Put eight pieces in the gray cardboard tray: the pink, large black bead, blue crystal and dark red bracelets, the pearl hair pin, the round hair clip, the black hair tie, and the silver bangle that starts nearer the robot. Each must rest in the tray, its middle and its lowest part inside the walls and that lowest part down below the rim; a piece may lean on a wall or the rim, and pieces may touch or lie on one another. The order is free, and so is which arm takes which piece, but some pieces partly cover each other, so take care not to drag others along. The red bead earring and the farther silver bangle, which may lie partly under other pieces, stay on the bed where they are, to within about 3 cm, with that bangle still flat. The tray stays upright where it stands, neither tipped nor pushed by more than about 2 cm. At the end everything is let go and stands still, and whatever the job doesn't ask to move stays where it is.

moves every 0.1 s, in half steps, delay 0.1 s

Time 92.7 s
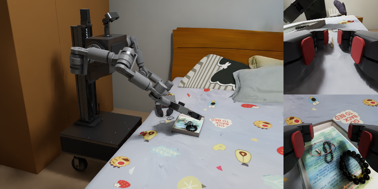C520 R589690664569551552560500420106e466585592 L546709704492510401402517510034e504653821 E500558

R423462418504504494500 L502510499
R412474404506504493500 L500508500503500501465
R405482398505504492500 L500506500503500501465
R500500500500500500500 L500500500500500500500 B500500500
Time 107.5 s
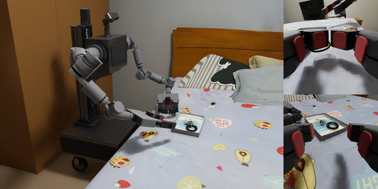C520 R539682614577537552556500417106e417582553 L548699687488512401402512513001e502654816 E500558

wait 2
L506484498504498501500
L511470496509496501500
L520452491513492502500
L527440488518490502500
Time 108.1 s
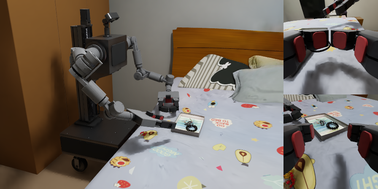C520 R539682614577537552556500417106e417582553 L550693686491518402401510511001e500655818 E500558

L550444480522488503500
L573452471527488503500
L595470463526488501500
L606482457523488500500
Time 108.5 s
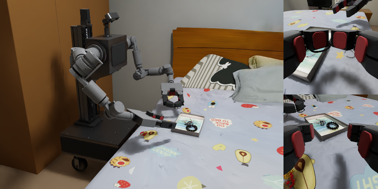C520 R539682614577537552556500417106e418582553 L564683681498535406400507504001e505653816 E500558

L608500457522488503500
L607506455522490501500
L590532461517492500500
L574552469513494502500
